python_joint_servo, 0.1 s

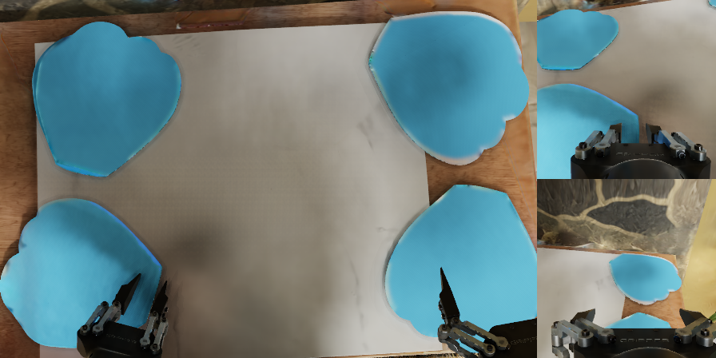R joints -110 78 31 124 5 -15 -4, 313 -207 121, 82 14 -55, 18 -98 2, 103. L joints 100 -69 -17 -114 -14 26 -9, 283 163 12, 65 -16 -74, -24 -97 0, 32. Camera 298 3 837, 13 3 -99, 1 -100 -3
right.servo_j([-1.922, 1.363, 0.544, 2.161, 0.094, -0.259, -0.064])
right.gripper.move(0.103)
left.servo_j([1.741, -1.209, -0.291, -1.990, -0.236, 0.456, -0.151])
left.gripper.move(0.032)

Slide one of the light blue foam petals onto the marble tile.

left.servo_j([1.739, -1.211, -0.289, -1.986, -0.235, 0.454, -0.151])
left.gripper.move(0.000)
